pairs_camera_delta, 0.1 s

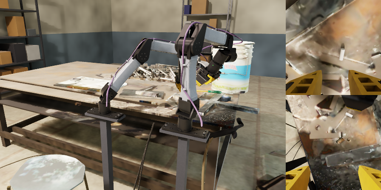R 310 -62 1144, -37 72 58, 71 -18 68, 62. L 241 -24 1321, 6 93 35, 42 29 -86, 30. Camera 454, 0 -95 -30

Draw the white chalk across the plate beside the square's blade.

R: position x=+0 y=-2 z=+0 rotation rx=+0.5 ry=+0.0 rz=-0.4 grip=+1 | L: position x=+9 y=+21 z=-5 rotation rx=-4.3 ry=+6.6 rz=+6.8 grip=-1
